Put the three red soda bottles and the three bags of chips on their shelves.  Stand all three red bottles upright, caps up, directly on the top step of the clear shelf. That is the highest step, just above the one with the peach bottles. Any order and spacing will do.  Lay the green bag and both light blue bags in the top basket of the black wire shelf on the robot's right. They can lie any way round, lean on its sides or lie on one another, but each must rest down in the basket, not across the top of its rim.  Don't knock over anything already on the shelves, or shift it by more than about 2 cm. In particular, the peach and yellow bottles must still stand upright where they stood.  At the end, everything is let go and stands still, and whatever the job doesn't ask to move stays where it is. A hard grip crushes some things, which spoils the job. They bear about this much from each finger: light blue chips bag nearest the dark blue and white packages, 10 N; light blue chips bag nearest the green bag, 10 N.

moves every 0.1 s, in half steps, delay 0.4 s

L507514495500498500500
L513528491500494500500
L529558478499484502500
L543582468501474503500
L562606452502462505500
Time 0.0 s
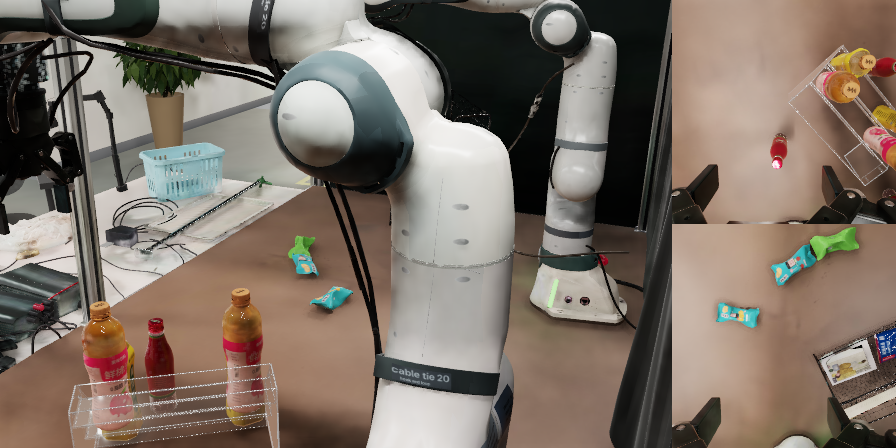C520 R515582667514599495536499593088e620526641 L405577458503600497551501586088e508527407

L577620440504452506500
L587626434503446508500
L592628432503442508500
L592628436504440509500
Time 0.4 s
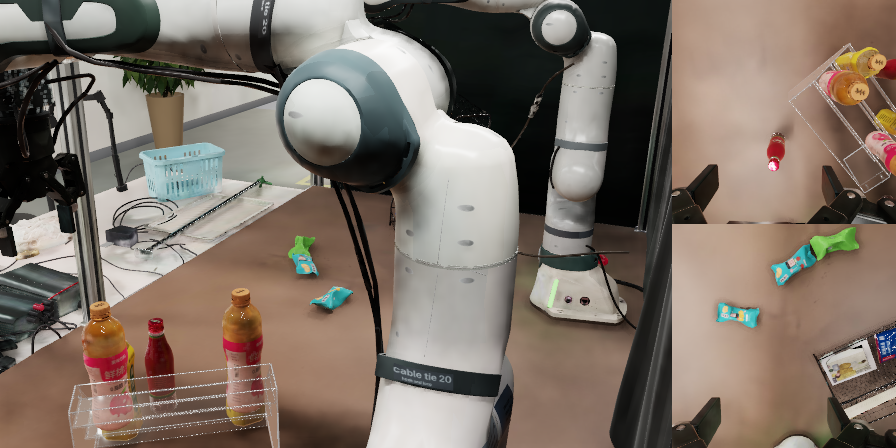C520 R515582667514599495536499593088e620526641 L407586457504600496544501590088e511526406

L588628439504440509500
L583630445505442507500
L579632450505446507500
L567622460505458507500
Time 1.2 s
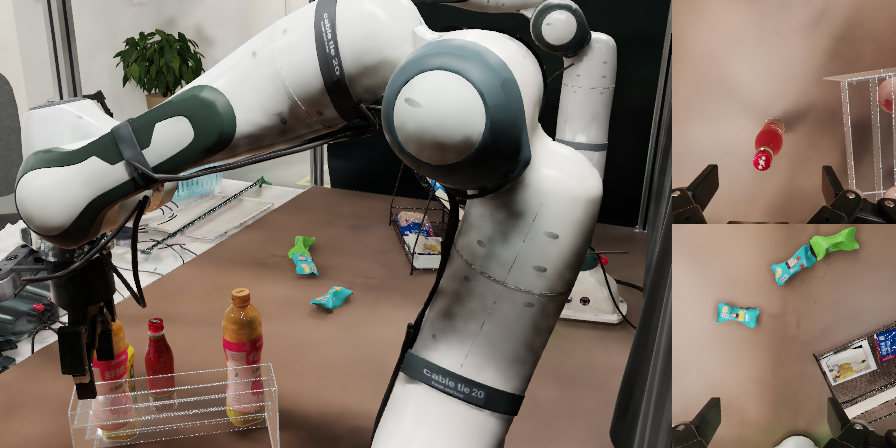C520 R515582667514599495536499593088e620526641 L425624442503600497493503600088e530524397

L509536500503496504500
L503520504
L498510504
L496504504
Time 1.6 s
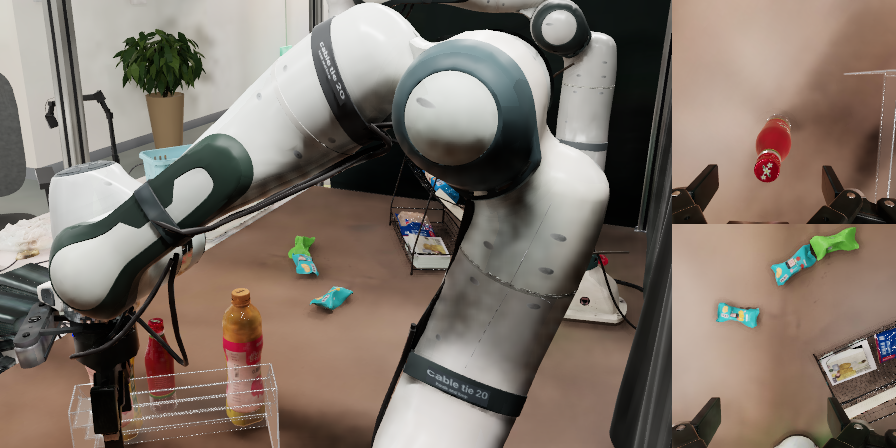C520 R515582667514599495536499593088e620526641 L431642438502600498481502598088e531524397

L496502504
L496502504
L496502504
L496502503
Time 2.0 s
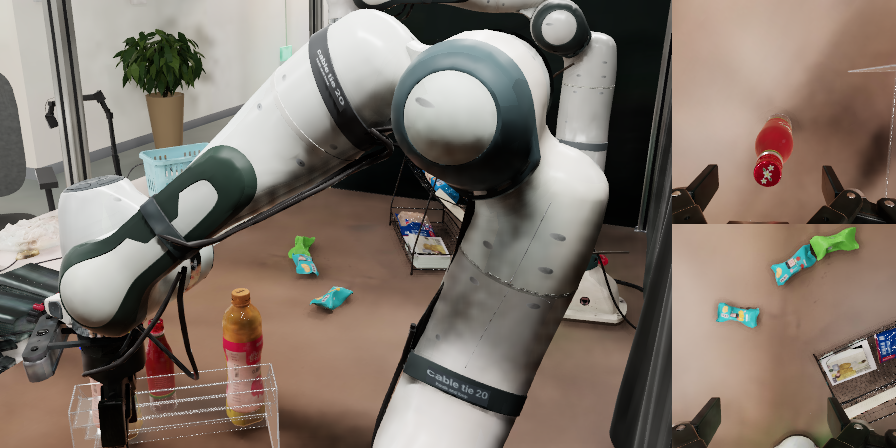C520 R515582667514599495536499593088e620526641 L433645437501600498481502598088e531524397

hold
hold
hold
hold
hold
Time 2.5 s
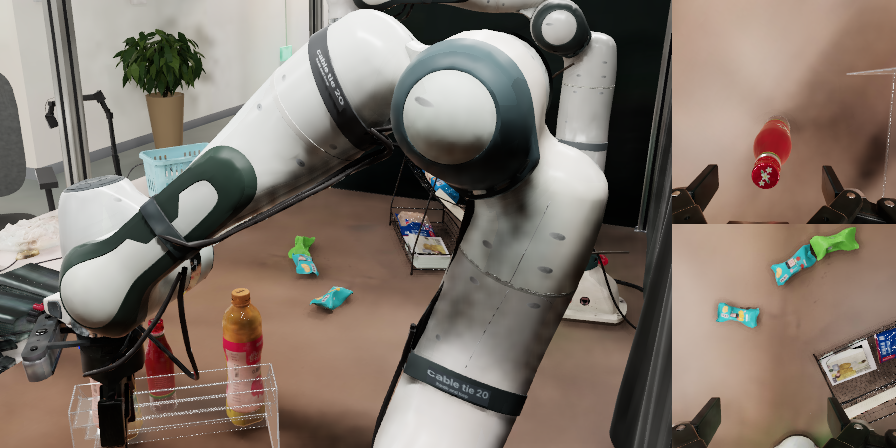C520 R515582667514599495536499593088e620526641 L432645438500600499480501598088e531524397

L516520495502500501460
L529538487502500501460
L529544487500500500460
L524540487500500500460
L509520496500500500460
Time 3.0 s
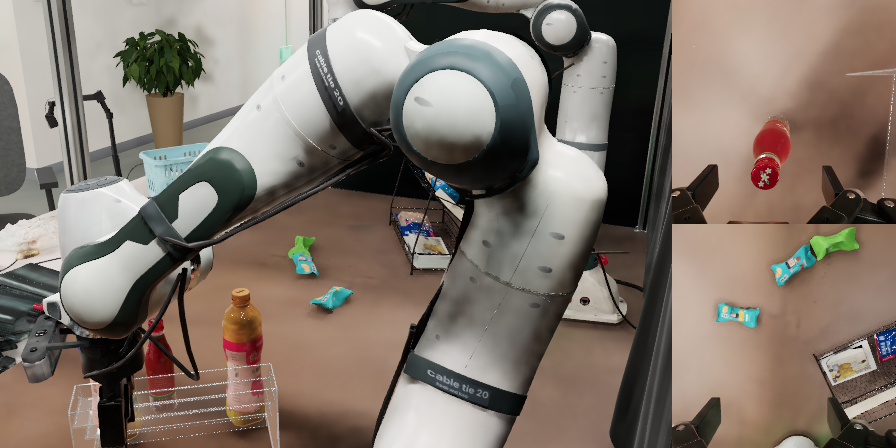C520 R515582667514599495536499593088e620526641 L432645438500600499480501598088e531524397

L497506501500500500460
L494498504500500500470
L494498504500500500473
L494496504500500500473
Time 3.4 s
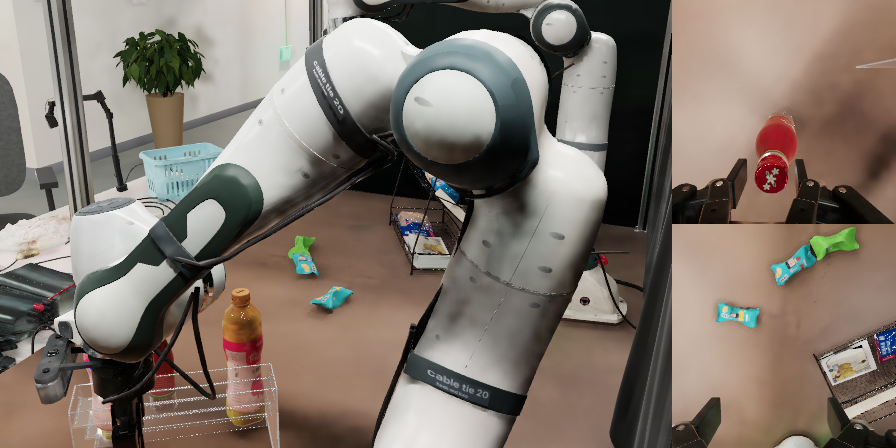C520 R515582667514599495536499593088e620526641 L436651436500600500479500598037e531524397

L494496504500500500473
L495480502
L494464504
L493420510
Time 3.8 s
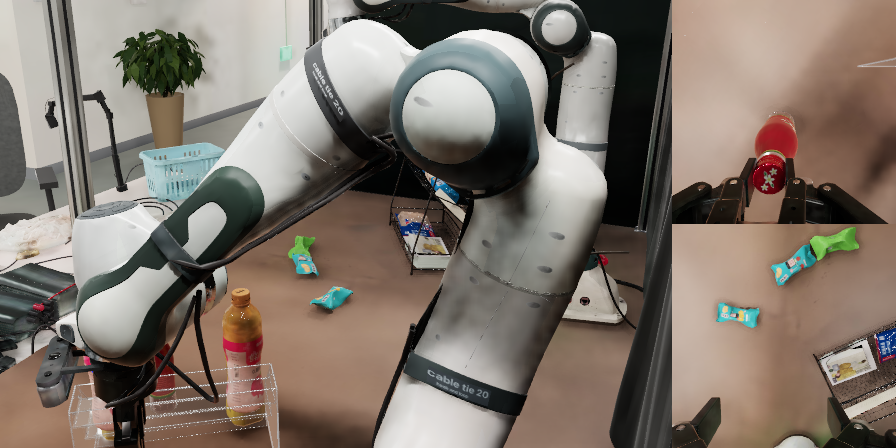C520 R515582667514599495536499593088e620526641 L436652436500600500479500598028e531524397

L495380515
L494336530
L492308543
L491298558
L489300571
L486316587
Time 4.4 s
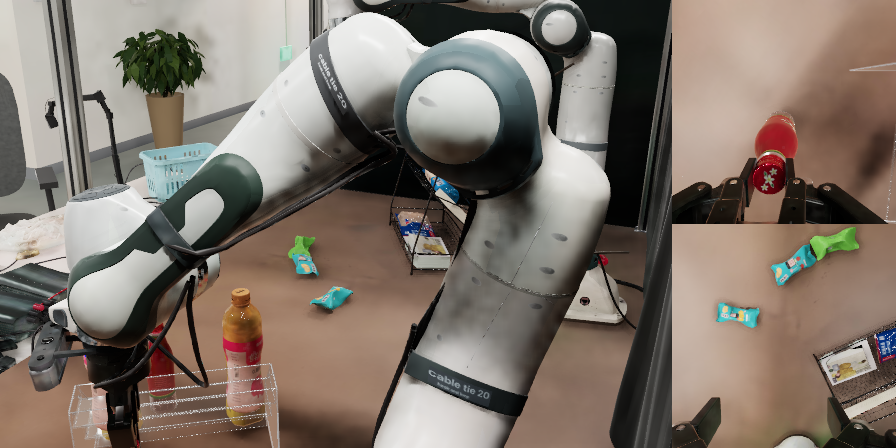C520 R515582667514599495536499593088e620526641 L434645438500600500479500598028e532524397

L478330598
L469364607
L460396612498500495490
L455446609497500492490
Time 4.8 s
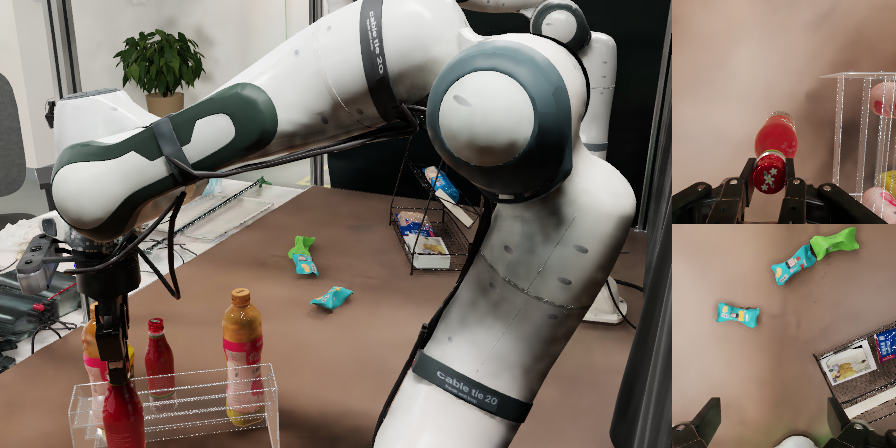C520 R515582667514599495536499593088e620526641 L431618446499600500479499598028e538525396

L453480604497500492490
L459514582496500491490
L467532562495500493490
L479532534496498496490
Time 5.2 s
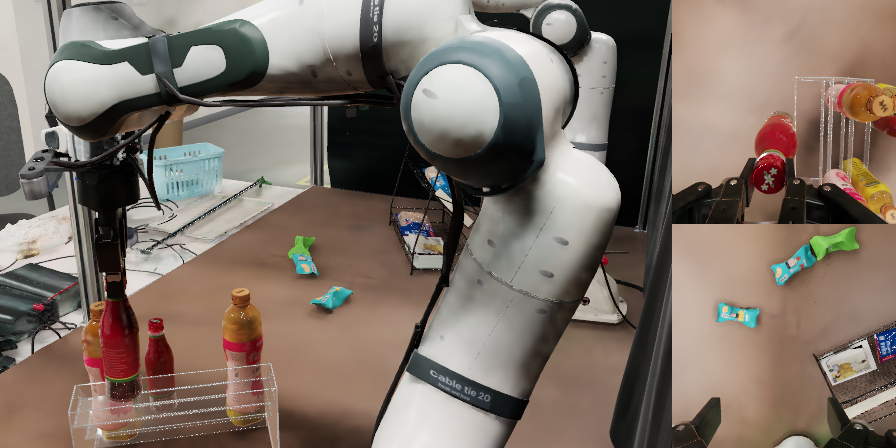C520 R515582667514599495536499593088e620526641 L428597461496600501479498598028e534524399

L484524514
L490506502
L493492496
L496484494
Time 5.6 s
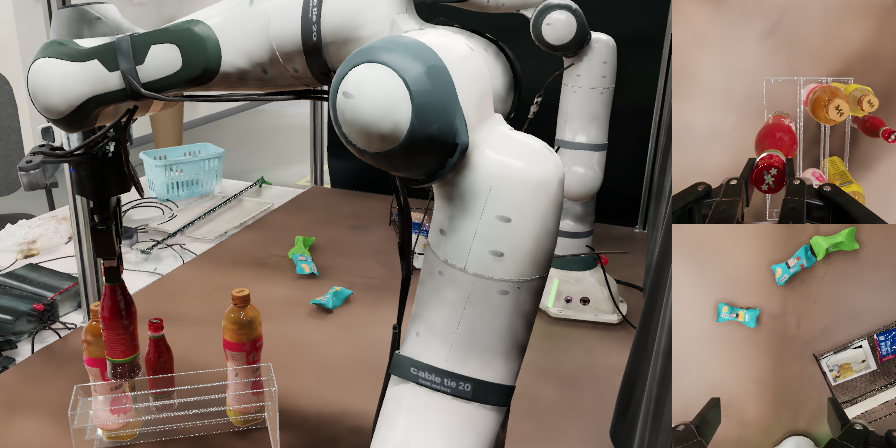C520 R515582667514599495536499593088e620526641 L423600474500600501480499598028e522525404

L496484494
L496484494
L496484494
L496484494
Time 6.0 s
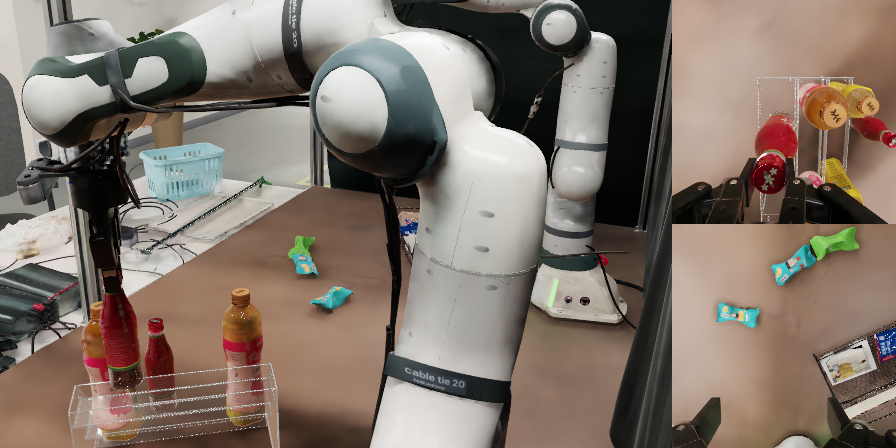C520 R515582667514599495536499593088e620526641 L421604476502600501479499598028e518525406

L496486494
L498488490
L501492489
L503496490
L504496491
L504498491
L504498491
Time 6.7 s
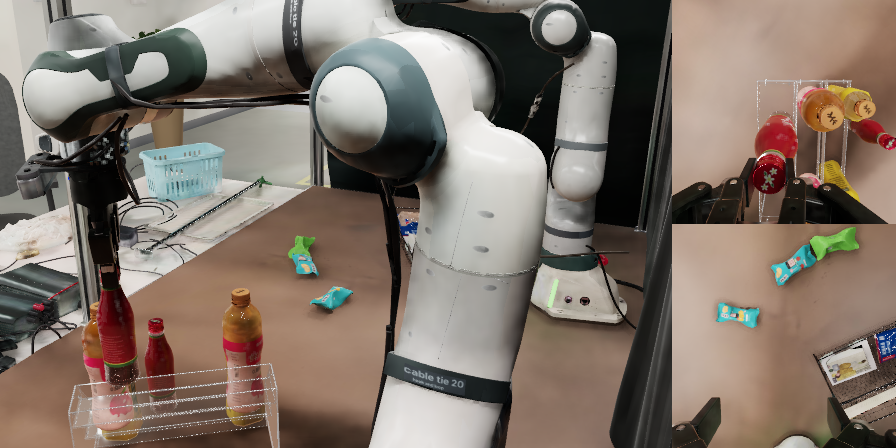C520 R515582667514599495536499593088e620526641 L421603476500600501479499598028e519525406

L504498491
L504498491
L504498491
L506498492
L505498494
L507498495
L504500496
L504500496
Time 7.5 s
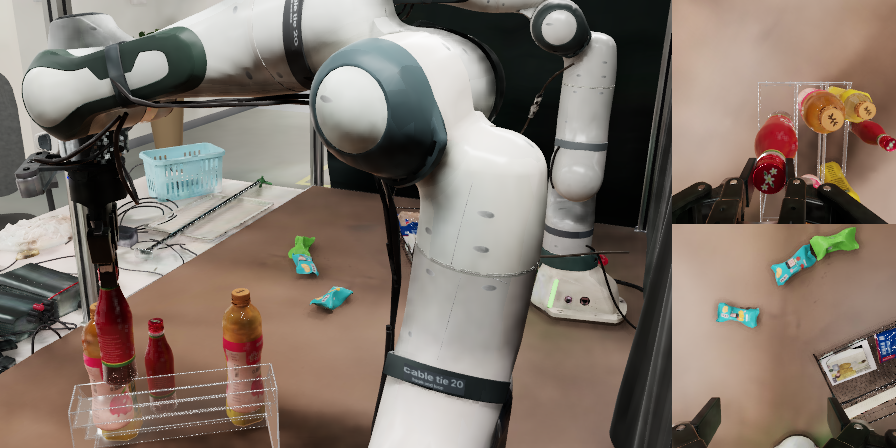C520 R515582667514599495536499593088e620526641 L420602476500600501479499598028e519525406

L504502496
L504502496
L506502496
L506502496
L506502496
L504502496
L504502496
L504500497
L504500497
L504500497
L504510497
L504520497
L505538498
L503554499
L499558502
L496556503
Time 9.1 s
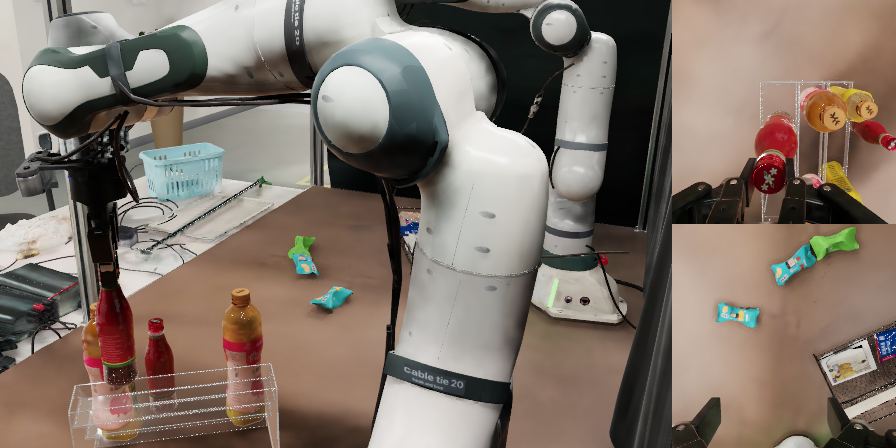C520 R515582667514599495536499593088e620526641 L421602476500600500479500598028e519525406

L496546504
L493538505
L492526507
L490518506
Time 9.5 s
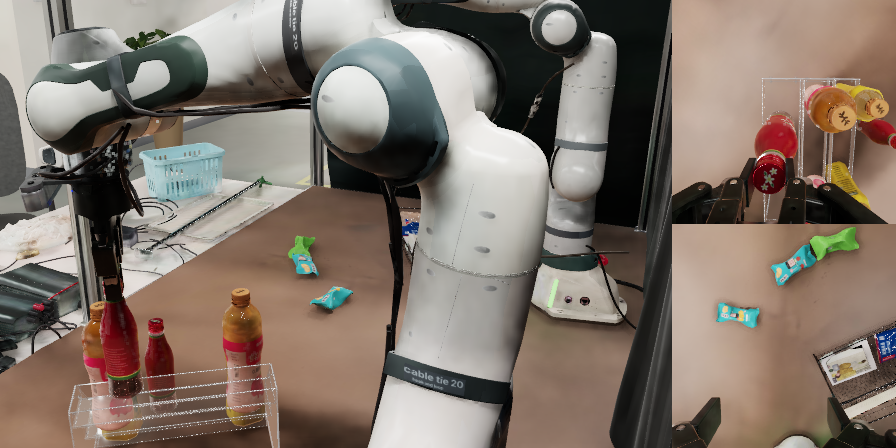C520 R515582667514599495536499593088e620526641 L422607475501600499479501598028e519525406

L489512508
L489510508
L489510508
L489510508
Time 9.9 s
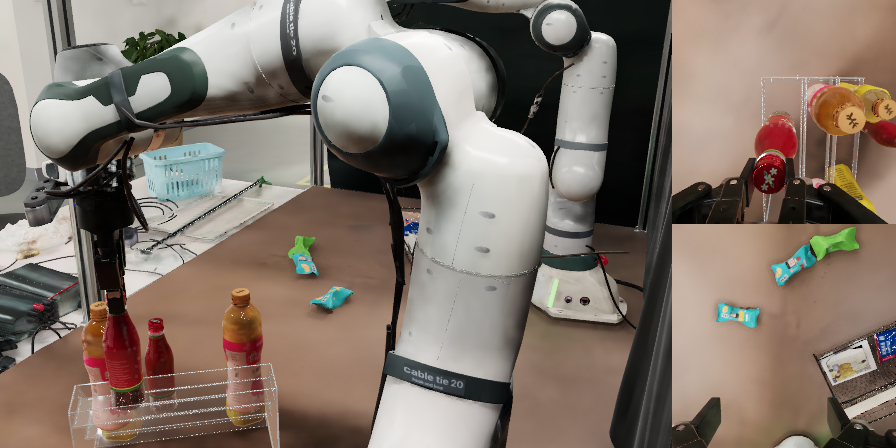C520 R515582667514599495536499593088e620526641 L423612474501600499479501598028e519525406

L489510508
L492512507
L496510504
L496508504
L496506503
L496504503
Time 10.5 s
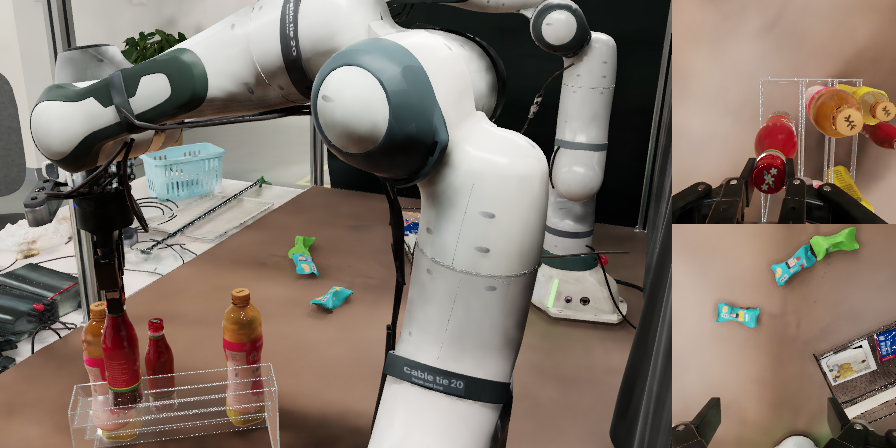C520 R515582667514599495536499593088e620526641 L422612475500600500479500598028e519525406

L496504503
L496504503
L496504503
L496504503
L498502504
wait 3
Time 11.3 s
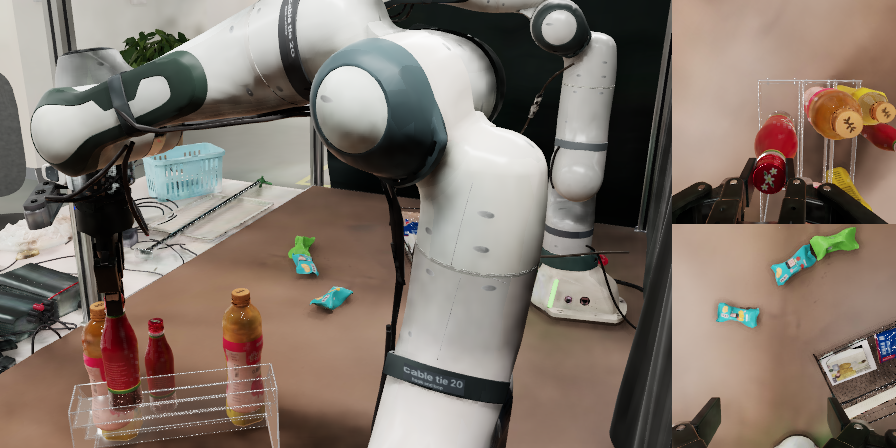C520 R515582667514599495536499593088e620526641 L422613475500600500479500598028e519525406

hold
hold
hold
hold
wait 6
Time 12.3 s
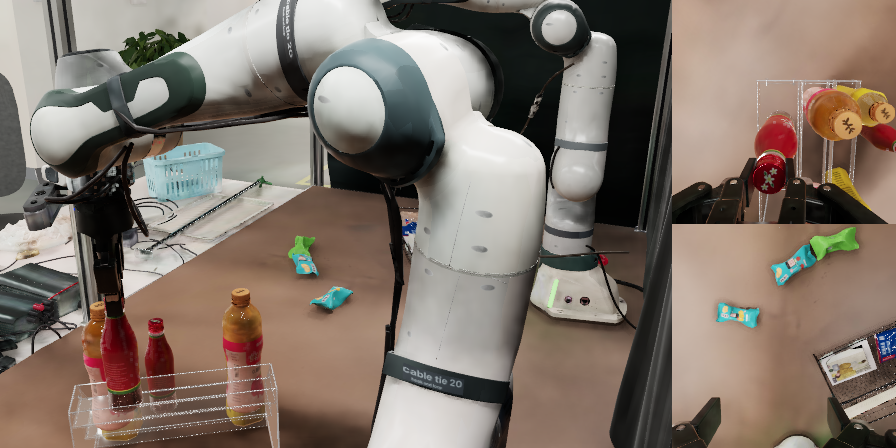C520 R515582667514599495536499593088e620526641 L421613475500600500479500598028e518525406

L501500498498502499540
L501500498498502499540
L501484498501502498540
L501466498501500498540
L502444510499500497538
L504428520499500497525
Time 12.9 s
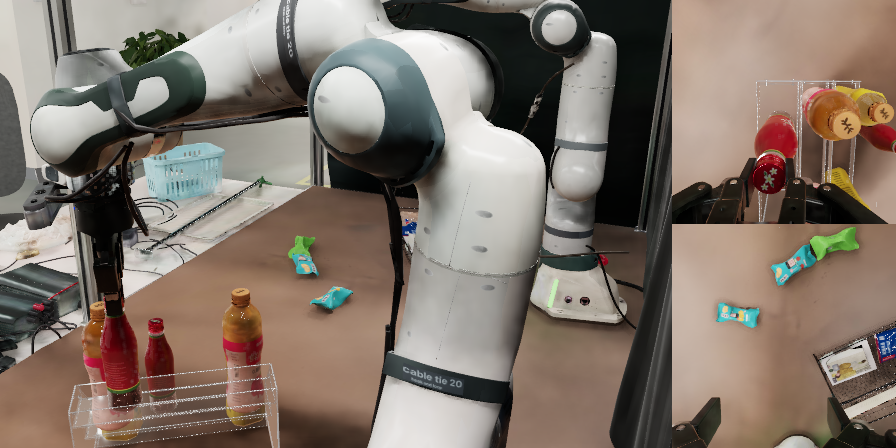C520 R515582667514599495536499593088e620526641 L421613476499600500479500598032e518525406

L505432549499500497513
L503444575
L501480606
L495512627
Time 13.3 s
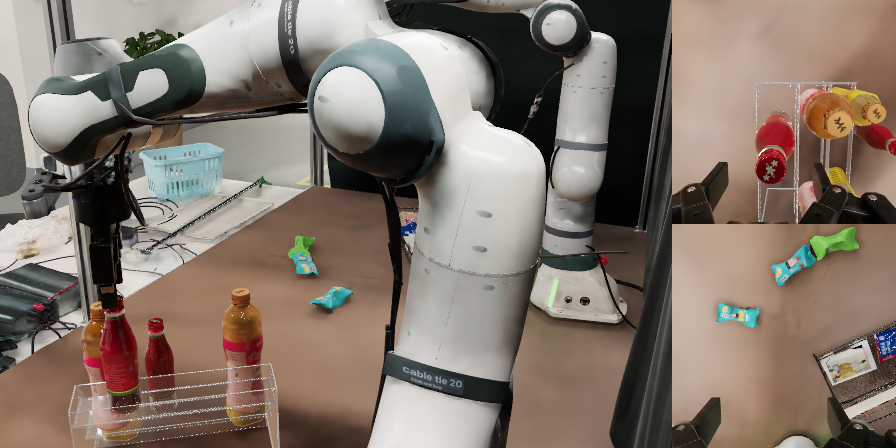C520 R515582667514599495536499593088e620526641 L421610476499600500479500598074e518525406

L491556645498502495500
L488586655497502492500
L485612656498502495500
L482624654
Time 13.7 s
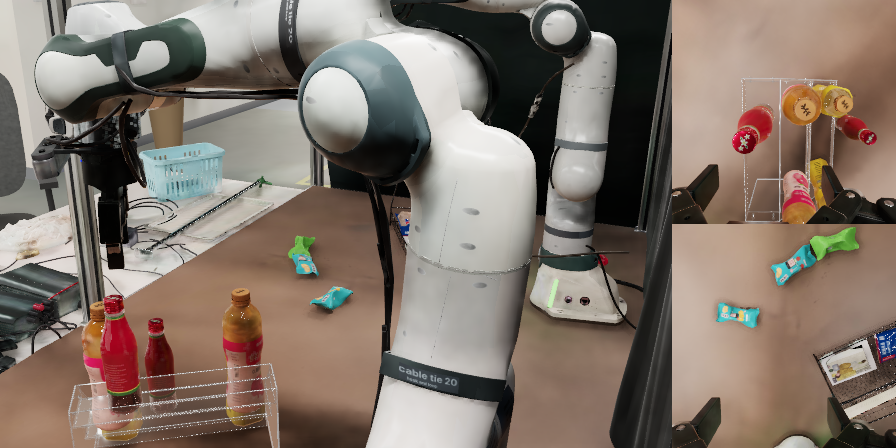C520 R515582667514599495536499593088e620526641 L422599487497600501479499598087e515526409

L481634642
L484638631
L483628606
L485618584
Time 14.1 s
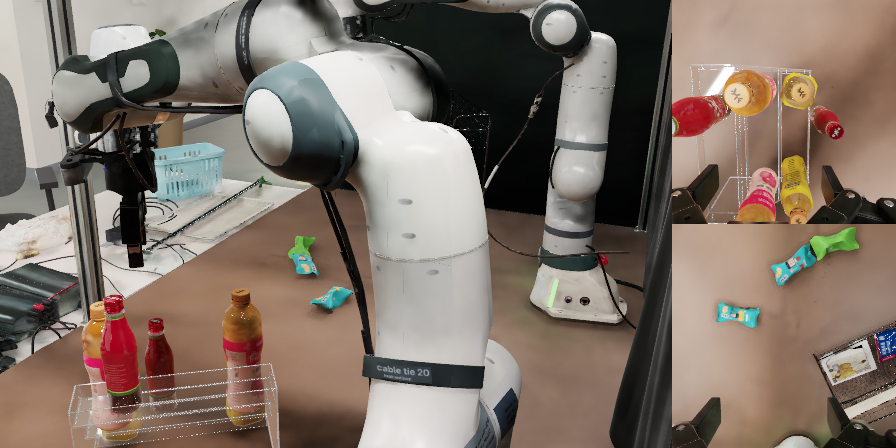C520 R515582667514599495536499593088e620526641 L422608505499600499479500598087e505530418

L486598555
L488580534
L488556516
L490538506
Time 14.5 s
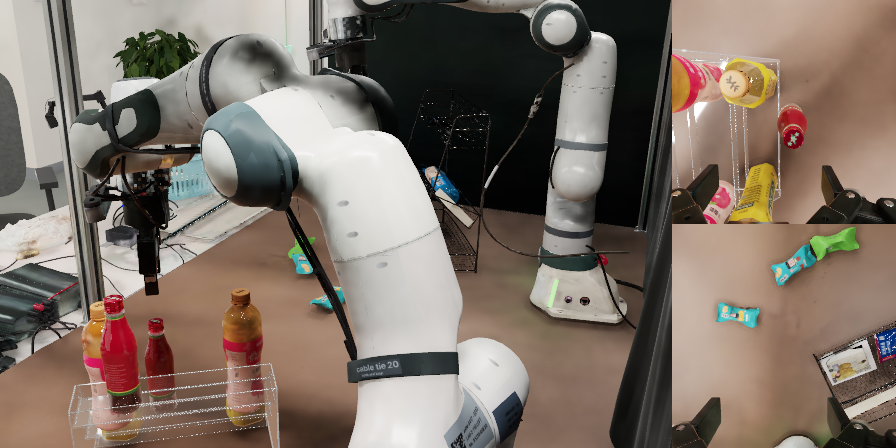C520 R515582667514599495536499593088e620526641 L421629525500600499480501598087e492540431

L491518500
L494506499
L495500497
L495500497
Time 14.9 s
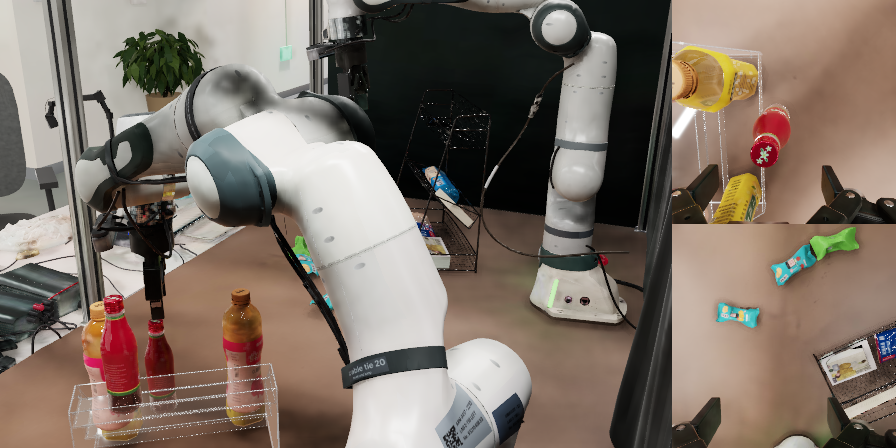C520 R515582667514599495536499593088e620526641 L421645533501600499480501598087e487548437

L495500497
L496500498
hold
hold
L496498491
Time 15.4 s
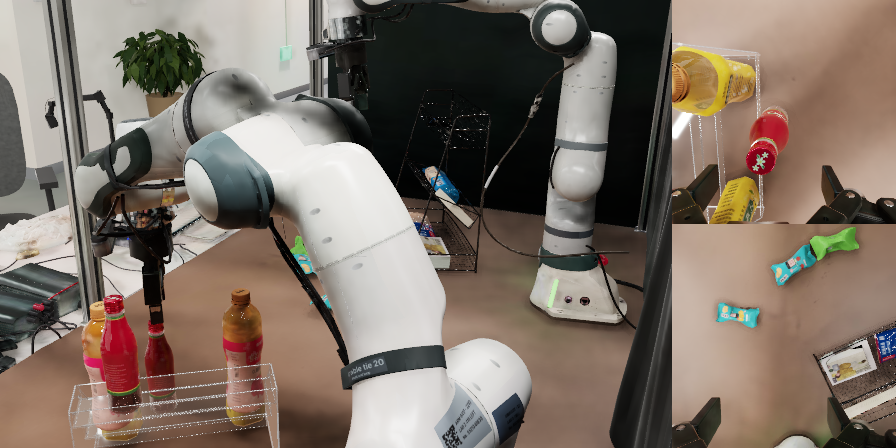C520 R515582667514599495536499593088e620526641 L420647533500600499480501598087e486548437

L494498486
L492498480
L495498478
L498496481
L502496483
L504496484
L505496485
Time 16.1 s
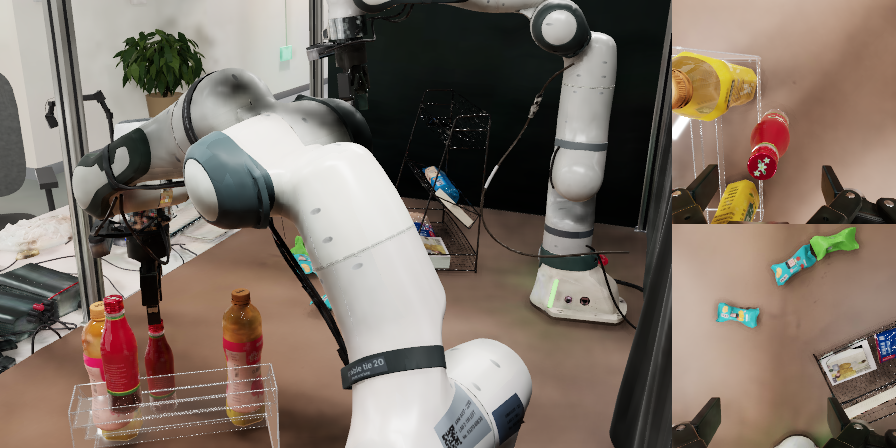C520 R515582667514599495536499593088e620526641 L419647532500600499479501598087e486548437

L505496485
L505496485
L505496485
L505496485
L504496487
L504494488
L504496493
L504496497
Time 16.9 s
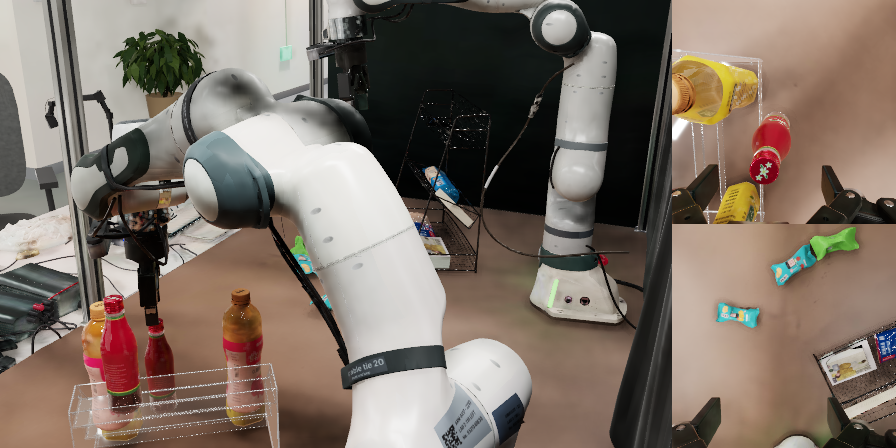C520 R515582667514599495536499593088e620526641 L418647532500600499479501598087e486548437

hold
hold
hold
L503514499501502498460
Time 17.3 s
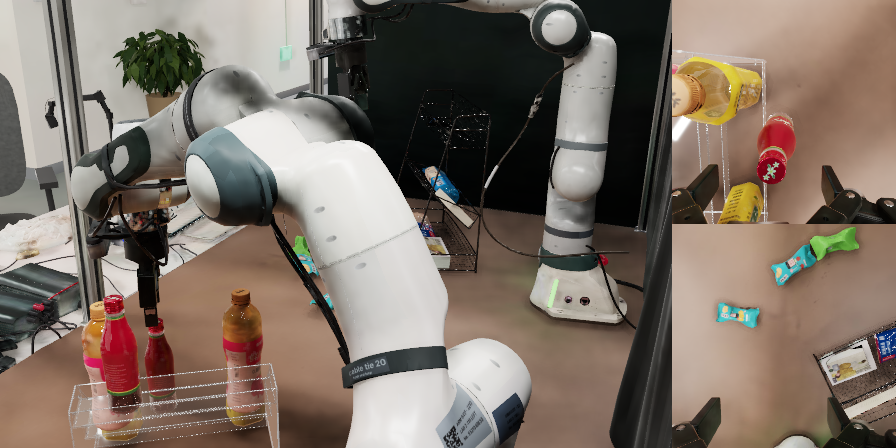C520 R515582667514599495536499593088e620526641 L418646530499600499479501598087e487547436

L502530501501500498460
L502536501501500498460
L500536500501500498460
L498526504501500498460
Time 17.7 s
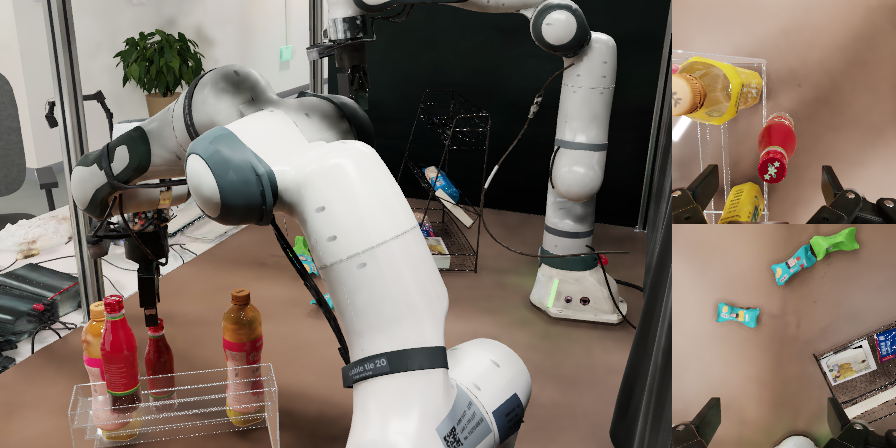C520 R515582667514599495536499593088e620526641 L418646530499600499479501598086e487547436

L497516505501500498460
L496510509501500498471
L496508507501500498473
L496508507501500498473
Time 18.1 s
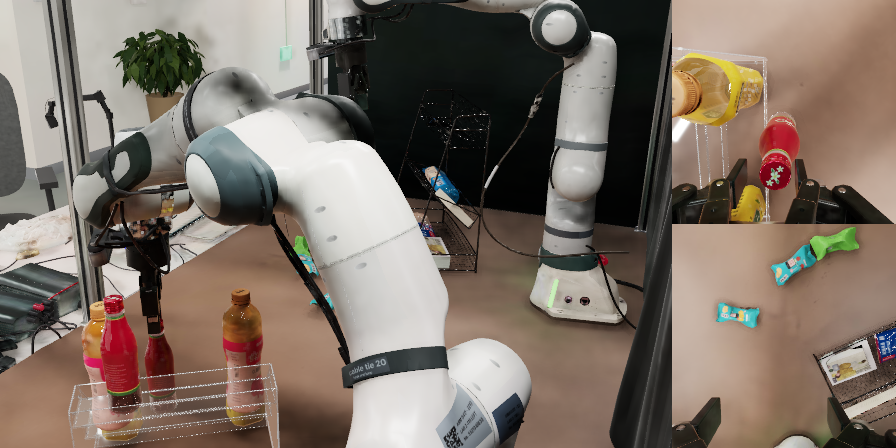C520 R515582667514599495536499593088e620526641 L419650529499600499479501598037e487547436

L496508507501500498473
L496492507
L496476507
L499434511
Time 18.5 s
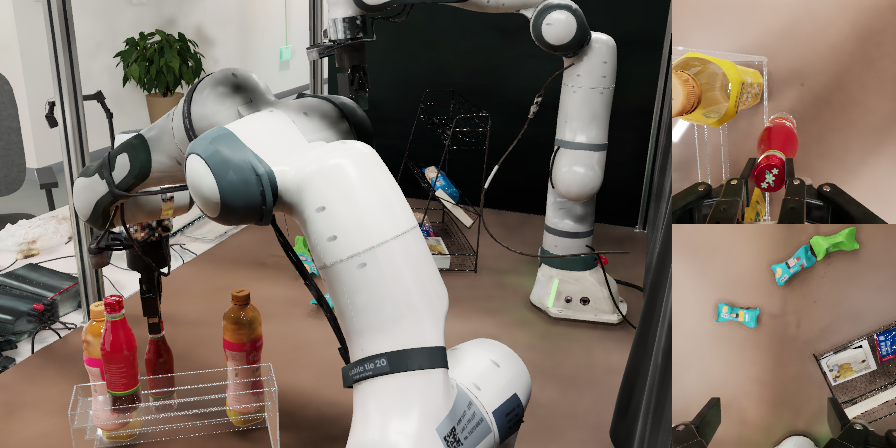C520 R515582667514599495536499593088e620526641 L419650529499600499479501598027e487547436

L503392513
L519356494
L535334475
L553330443
L565334418501500494490
L572344395501500494490
L578356378499500493490
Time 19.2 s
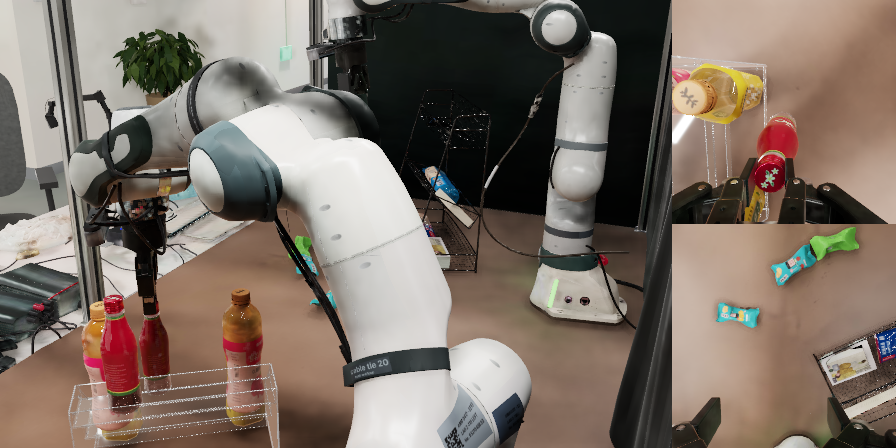C520 R515582667514599495536499593088e620526641 L418641530498600500479500598027e488545435

L583372365
L585384359
L580412357
L575438354
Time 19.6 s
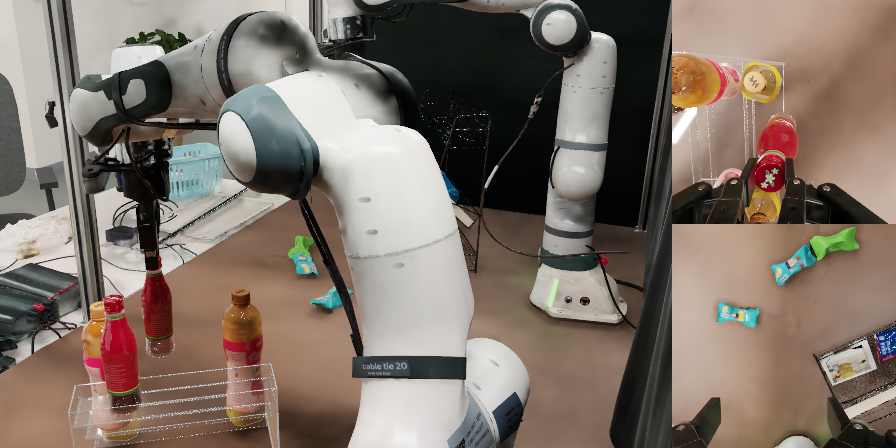C520 R515582667514599495536499593088e620526641 L424613520498600500480500598027e499535425

L560476367
L549504379
L535532408
L520548436
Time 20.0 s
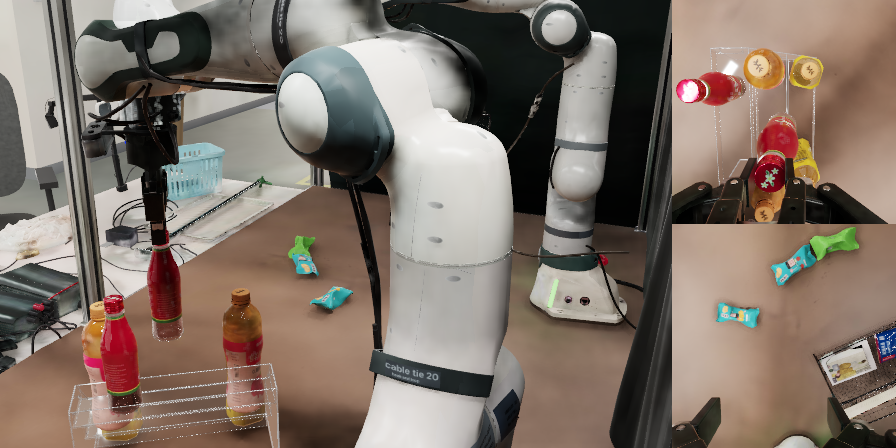C520 R515582667514599495536499593088e620526641 L433596500499600499480501598027e514527412

L512548468
L507542490
L507522504
L507504508505500498490
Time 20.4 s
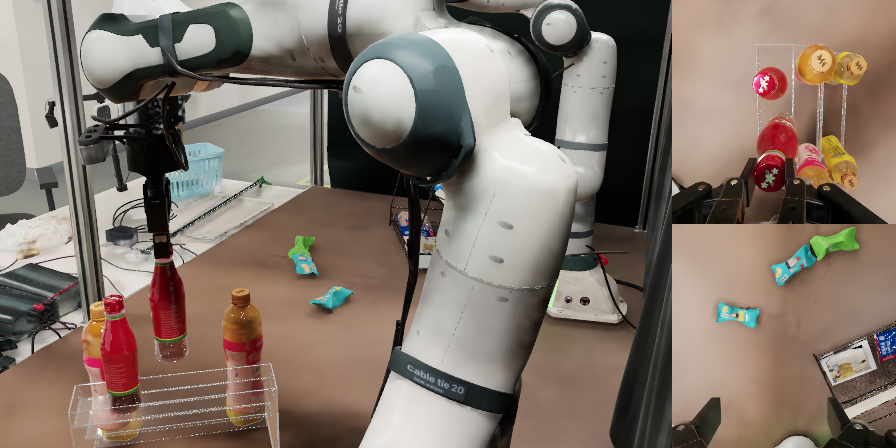C520 R515582667514599495536499593088e620526641 L438595482499600497479502598027e527524403

L506492510507500499490
L506488510507500499490
L506488510507500499490
L507488508
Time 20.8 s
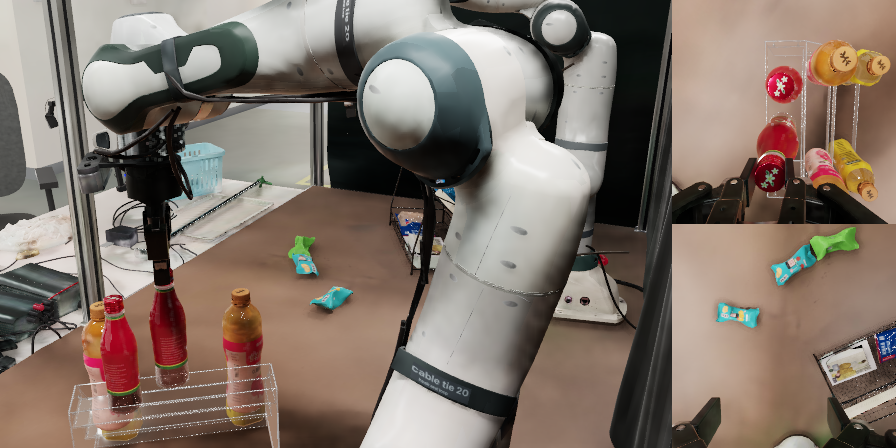C520 R515582667514599495536499593088e620526641 L439603478500600497479503598027e529524401

L507490508
L507490508
L507490508
L507490508
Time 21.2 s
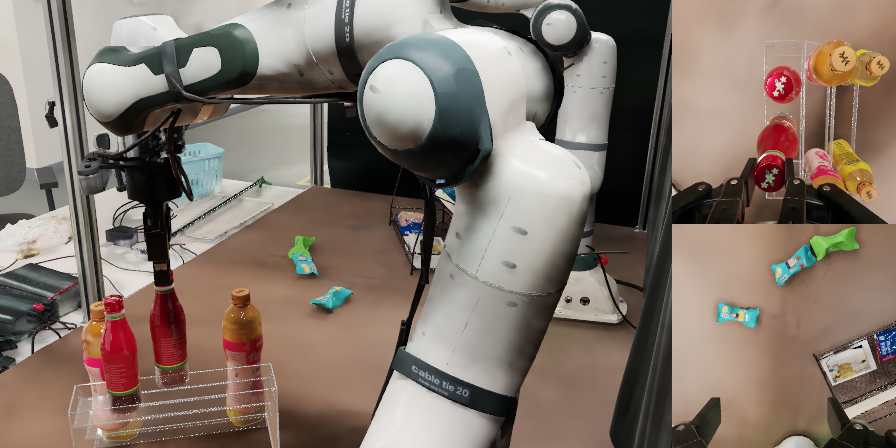C520 R515582667514599495536499593088e620526641 L439603478500600498479502598027e529524401

L507488508
L506490505
L504492502
L502496501
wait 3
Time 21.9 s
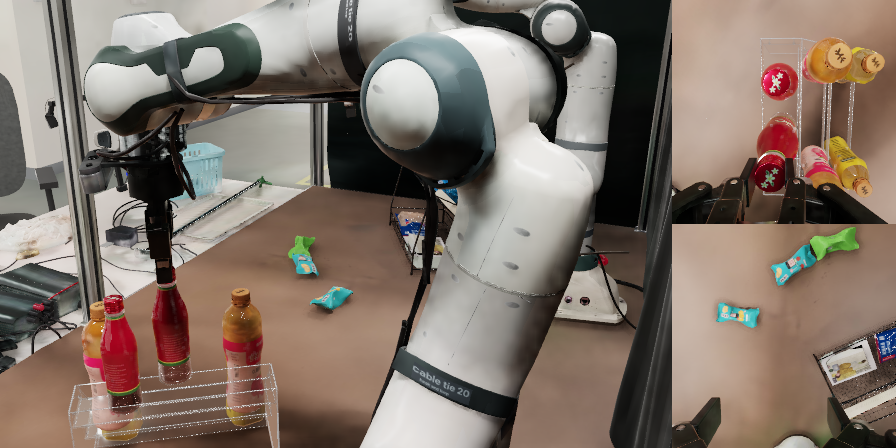C520 R515582667514599495536499593088e620526641 L439602479500600499479501598027e530524401

hold
hold
hold
hold
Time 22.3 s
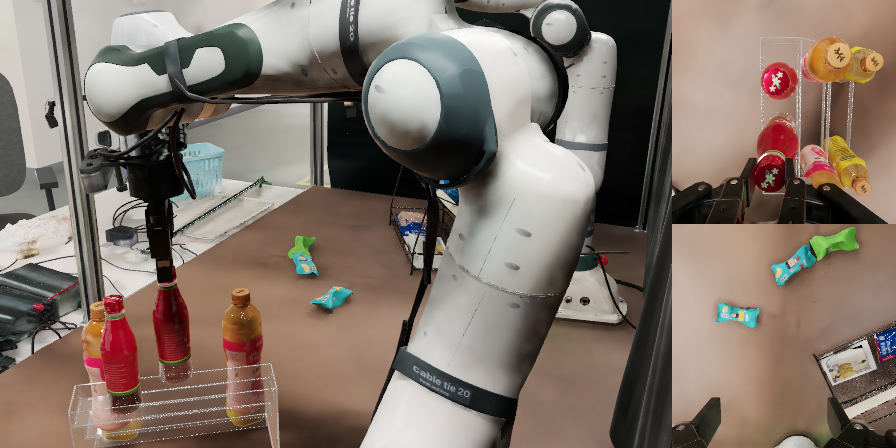C520 R515582667514599495536499593088e620526641 L439602479500600500479500598027e530524401

L501508498
L502518496
L502534496
L503548495
L503552495
L502550496
L501538498
